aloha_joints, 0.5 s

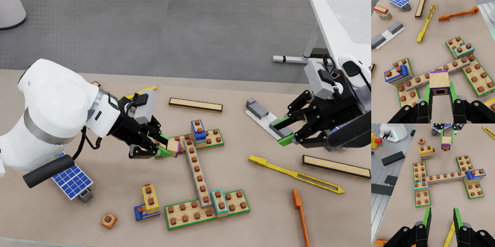R joints 32 -24 -25 -138 39 115 -106, 416 -219 226, -5 70 -71, 99 12 5, 42. L joints -51 -15 20 -142 -62 140 110, 403 56 155, 1 -74 -68, -100 2 -3, 31. Camera 7 -29 738, 63 5 -77, 8 -100 0
[-0.884, -0.257, 0.354, -2.485, -1.087, 2.449, 1.925, 0.35, 0.565, -0.422, -0.433, -2.415, 0.675, 2.014, -1.844, 0.48]

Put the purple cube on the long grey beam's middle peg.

[-0.924, -0.143, 0.484, -2.442, -1.572, 2.200, 2.313, 0.00, 0.688, -0.336, -0.450, -2.456, 1.023, 2.107, -1.978, 0.48]
